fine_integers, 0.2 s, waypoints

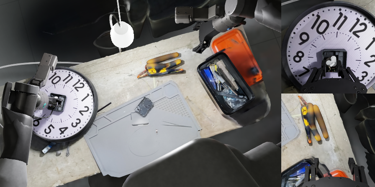R 401 -318 118, 17 29 -94, 87 -49 0, 65. L 444 181 55, 13 -12 -98, -64 -76 0, 24. Camera 106 35 1243, 19 -10 -98, -46 -89 0
40067,-31794,11761,-25402,-14783,-4387,6547,44368,18076,5536,28806,-10515,2526,2389

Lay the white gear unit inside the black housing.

40059,-31792,11753,-25398,-14793,-4385,6582,44749,18013,5538,28815,-10510,2542,0
